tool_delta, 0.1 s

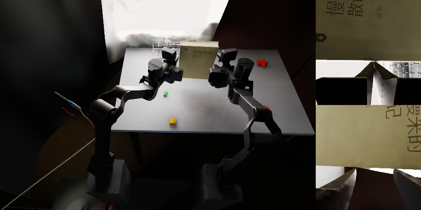R 268 622 654, -24 18 95, -1 -98 18, 54. L 86 631 685, 56 -1 83, 3 100 -1, 0. Camera 852, 0 83 55, 100 0 0

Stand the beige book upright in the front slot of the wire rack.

R515510510490505498499 L499487500509501506500
